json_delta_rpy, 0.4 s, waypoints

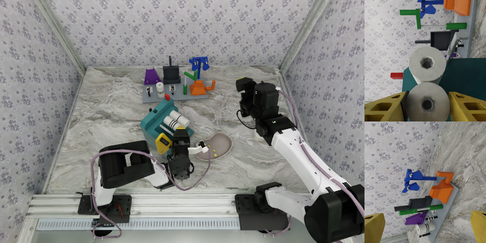R 371 -230 244, 89 12 -44, -39 -30 -87, 80. L 265 8 136, 100 2 0, 0 1 -100, 36. Camera -112 -3 855, 50 1 -86, 0 -100 -1

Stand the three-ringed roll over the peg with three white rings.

{"right": {"position": {"x": -0.1, "y": 0.0, "z": -0.2}}, "left": {"position": {"x": -25.2, "y": -29.6, "z": 0.2}, "rotation": {"roll": -0.4, "pitch": 0.0, "yaw": -0.4}, "grip": 0.00}}
